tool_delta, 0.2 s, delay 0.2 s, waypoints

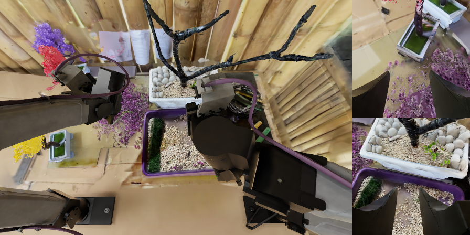R 47 355 185, -26 32 91, 96 -1 27, 31. L -329 458 293, -82 29 50, 51 -4 86, 55. Camera 547, -1 91 42, 100 1 0

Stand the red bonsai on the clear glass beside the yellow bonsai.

R500500500499500499501 L496520528502500508505
